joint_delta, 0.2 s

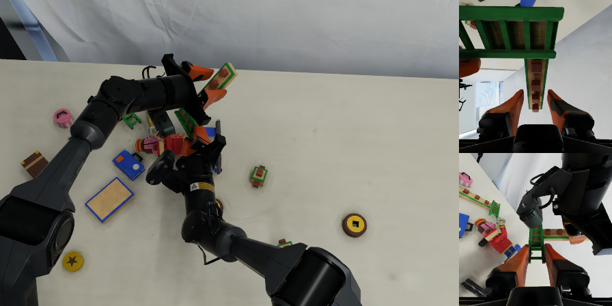R joints 47 125 -76 67 -46 -92, 437 52 169, 96 17 -24, 29 -59 75, 31. L joints -18 123 -103 -67 39 -93, 530 16 228, 51 -73 -46, 84 53 11, 46. Camera -17 -42 989, 46 2 -89, 4 -100 0

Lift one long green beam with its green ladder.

R500500500500500500469 L497507489502497498501
